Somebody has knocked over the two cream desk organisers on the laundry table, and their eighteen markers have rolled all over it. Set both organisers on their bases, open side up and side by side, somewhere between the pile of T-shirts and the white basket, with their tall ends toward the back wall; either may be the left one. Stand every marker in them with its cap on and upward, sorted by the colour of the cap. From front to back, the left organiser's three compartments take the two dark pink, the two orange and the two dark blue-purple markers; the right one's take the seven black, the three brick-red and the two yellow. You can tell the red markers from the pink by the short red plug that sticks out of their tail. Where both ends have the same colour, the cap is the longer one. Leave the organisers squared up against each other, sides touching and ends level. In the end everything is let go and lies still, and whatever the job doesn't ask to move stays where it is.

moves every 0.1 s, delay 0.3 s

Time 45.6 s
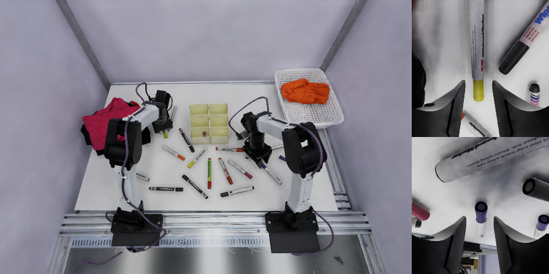C560 R559740354512598484579500562035 L443740399485592536593500537036

R500504501 L498505496
R500504500 L498505496
R500504500 L498505496
R500502500 L499503497
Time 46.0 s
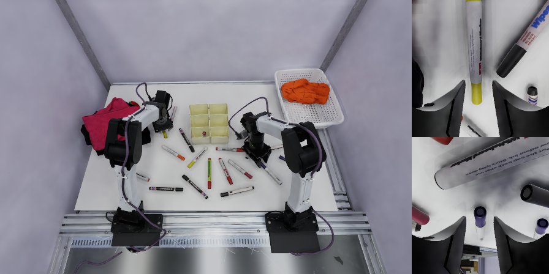C560 R559741355512598485579500562035 L443740400485592537593500537036

hold
hold
hold
hold
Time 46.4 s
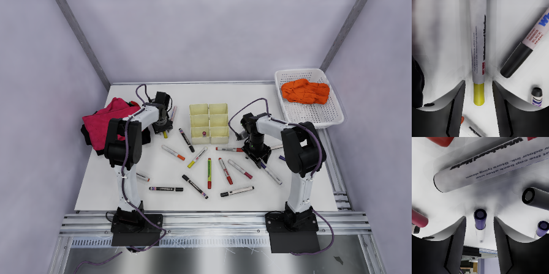C560 R559742355512598486578500562035 L443741399485592536592500538036

hold
R500500500500500500465 L500499500500500500465
R500499500500500500465 L500499500500500500465
R500499500500500500478 L500499500500500500478
R500499500500500500487 L500499500500500500487
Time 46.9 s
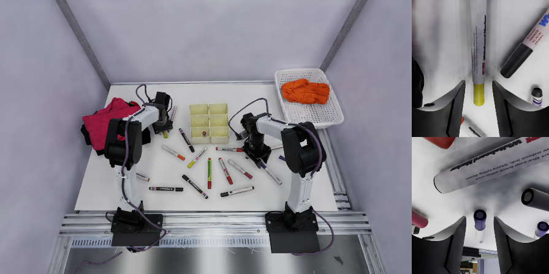C560 R559742355511598486578500562028 L443742399485592536592500539029

R500485500500500500487 L500485500500500500487
R500471500500500500487 L500471499500500500487
R495444504503500501490 L506450487500498500490
R490419509506500503490 L511430475501495500490
R480401515517500507490 L520435452503490500490
